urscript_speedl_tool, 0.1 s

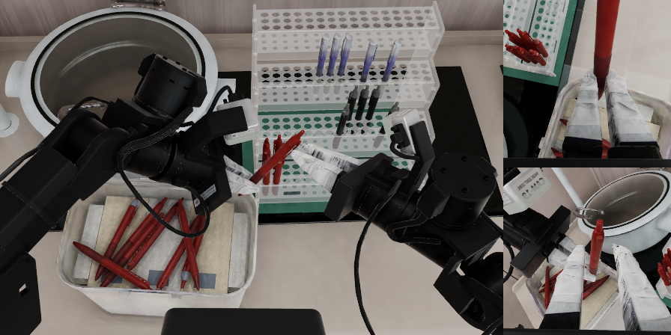R 74 542 347, -76 9 64, 60 50 63, 27. L 6 613 347, 71 69 15, 24 -3 -97, 9. Camera 854, 1 86 52, 100 -2 0

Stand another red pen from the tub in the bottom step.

speedl(in_tool([0.003, 0.000, 0.036, 0.00, 0.04, 0.03]), a=5) # right
rq_move(209) # right
speedl(in_tool([0.000, 0.000, 0.000, 0.00, 0.00, 0.00]), a=5) # left
rq_move(255) # left
